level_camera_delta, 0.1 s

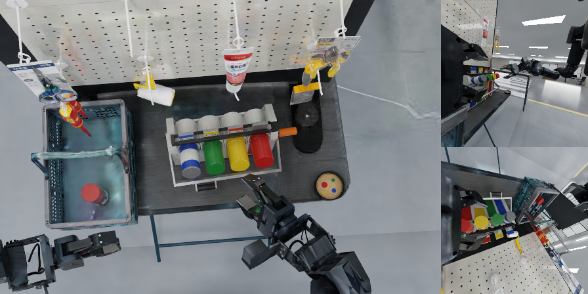R 53 1361 217, -64 36 68, 13 -82 56, 63. L -229 1339 102, 96 9 26, -5 99 -14, 63. Camera 1603, 0 97 22, 100 0 0

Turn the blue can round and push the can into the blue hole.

R496501496469517533501 L498494501504501501501
